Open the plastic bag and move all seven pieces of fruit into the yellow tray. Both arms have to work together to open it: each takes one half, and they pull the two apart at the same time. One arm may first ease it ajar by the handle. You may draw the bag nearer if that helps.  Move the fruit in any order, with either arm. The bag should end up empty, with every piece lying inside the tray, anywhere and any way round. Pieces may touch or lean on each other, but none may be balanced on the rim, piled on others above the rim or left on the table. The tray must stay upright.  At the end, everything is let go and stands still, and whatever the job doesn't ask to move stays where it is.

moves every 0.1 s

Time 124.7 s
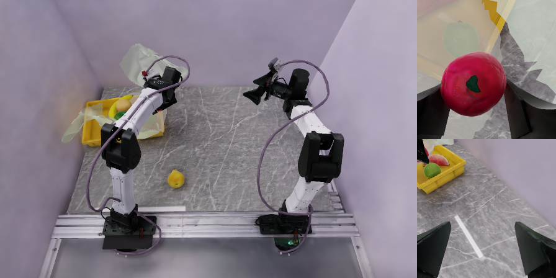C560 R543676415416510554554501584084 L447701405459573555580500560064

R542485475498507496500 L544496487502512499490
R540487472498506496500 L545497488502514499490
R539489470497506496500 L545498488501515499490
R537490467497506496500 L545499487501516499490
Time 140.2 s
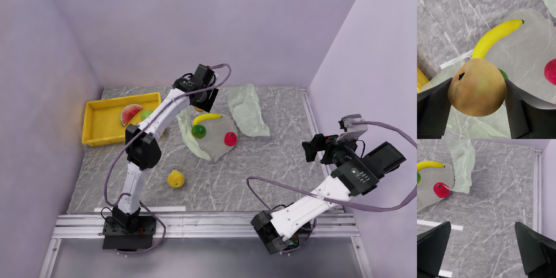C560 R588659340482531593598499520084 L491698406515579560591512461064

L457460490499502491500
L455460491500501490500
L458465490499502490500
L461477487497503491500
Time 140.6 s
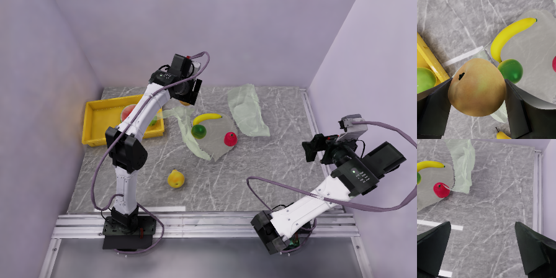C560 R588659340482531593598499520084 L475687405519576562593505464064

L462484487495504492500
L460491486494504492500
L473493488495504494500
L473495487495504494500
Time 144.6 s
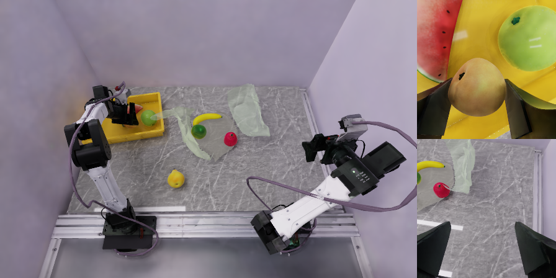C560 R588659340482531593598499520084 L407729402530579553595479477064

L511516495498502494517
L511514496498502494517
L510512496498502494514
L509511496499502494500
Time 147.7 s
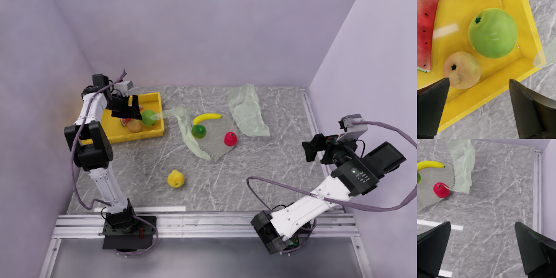C560 R588659340482531593598499520084 L415712400536581546593474472079

L525431481501509511506
L524439480500509513506
L529445480501510515505
L534447481503512518500
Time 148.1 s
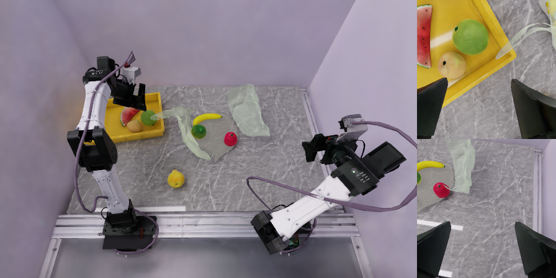C560 R588659340482531593598499520084 L425693399532583545591485463085

L538457483505513518500
L536466484507512518500
L529474487507510516500
L527478489509509516500
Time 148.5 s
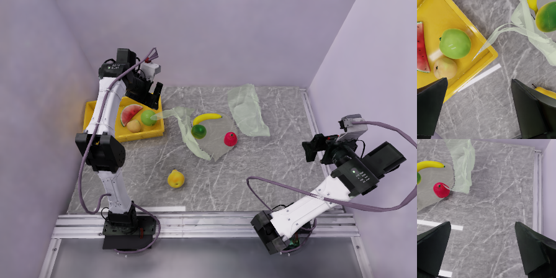C560 R588659340482531593598499520084 L440685396528585544586498449085

L529478492511510516500
L527479493511509514500
L530483494512510514500
L530487495512510514500
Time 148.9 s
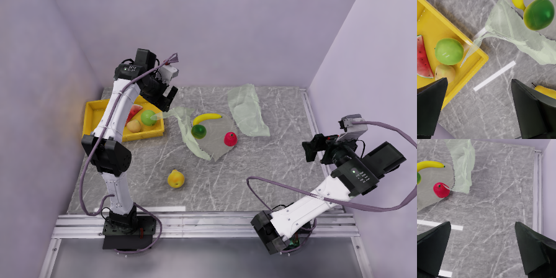C560 R588659340482531593598499520084 L452683393524586546579510440085

L527490497511509514500
L529497497510509514500
L530503498509509514500
L529507499509509513500
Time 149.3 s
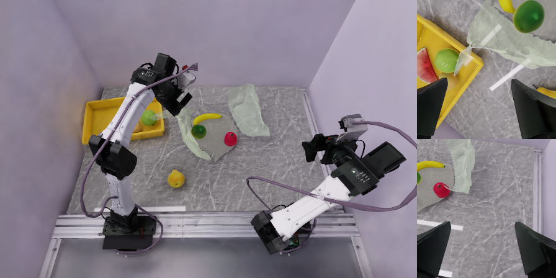C560 R588659340482531593598499520084 L464683390520586547570522432085

L528515500507509513500
L527522502506508512500
L526528503505508512500
L517524506504505510500
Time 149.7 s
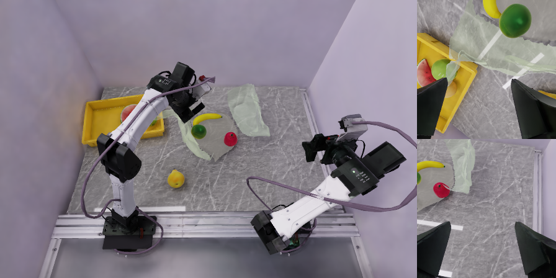C560 R588659340482531593598499520084 L474688388518586547560529425085

L515531507502504510500
L513536507500504510500
L515543505499505511500
L509536504500503509500
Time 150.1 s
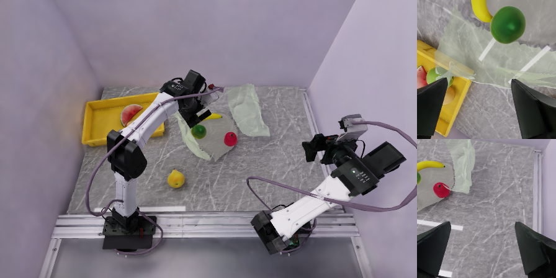C560 R588659340482531593598499520084 L480698388514589544554531422085

L512537502499504509500
L510534502500504508500
L510533504500504508500
L509534503499504508500
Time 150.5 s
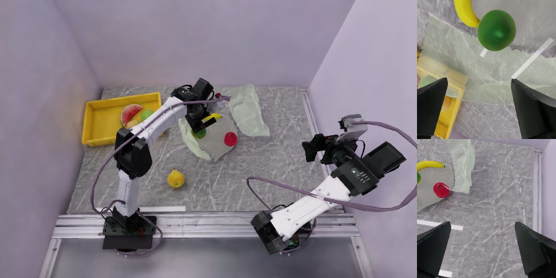C560 R588659340482531593598499520084 L484706387511591541550531419085

L505527502500503507500
L503523502500502507500
L501518502501502506500
L501518502501502506500
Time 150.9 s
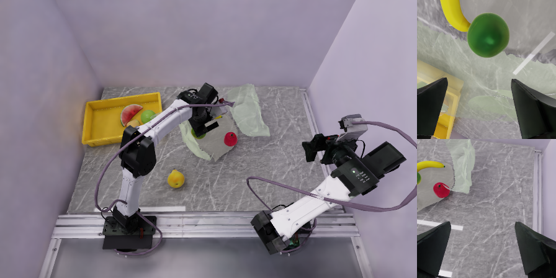C560 R588659340482531593598499520084 L486712386509592538547530417085

L501517502501502506500
L501517501501502505500
L500517501500502506500
L500517501500502506500
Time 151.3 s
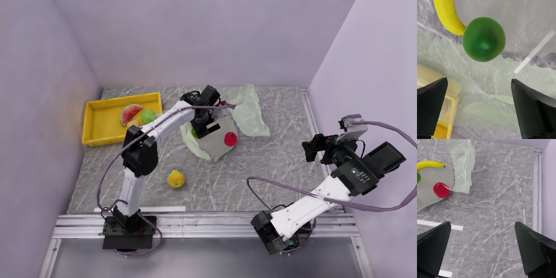C560 R588659340482531593598499520084 L487714386508592537546530416085

L499517501500502506500
L498512501501501505500
L498507502502501504500
L497505502502501504500
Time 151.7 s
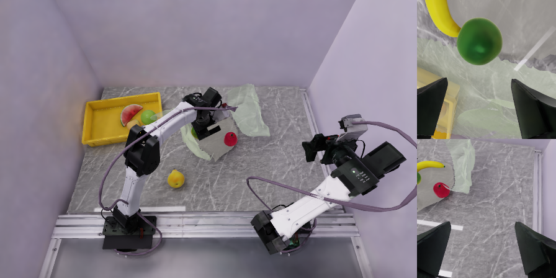C560 R588659340482531593598499520084 L488717386507593536545530416085

L497505503502501503500
L497505503502501503500
L497505502502501503500
L497505502502501503500
L497505500501501503500
L498502501
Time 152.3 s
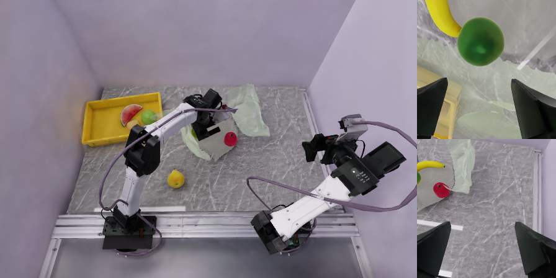C560 R588659340482531593598499520084 L487718386505593537543532416085

hold
hold
hold
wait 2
L503509506501500499500
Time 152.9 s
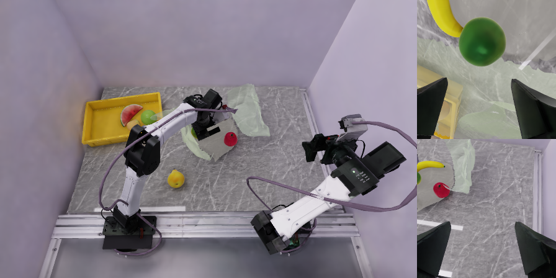C560 R588659340482531593598499520084 L487718387504592538543533416085

L507518513502500498500
L507531518
L506541520
L504540516499500500500
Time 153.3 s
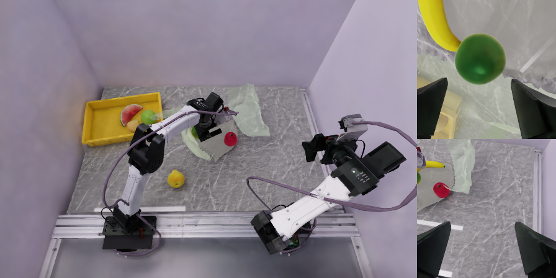C560 R588659340482531593598499520084 L490727390505592539542533416085

L501533514
L499524513
L497518511500499499500
L497512509
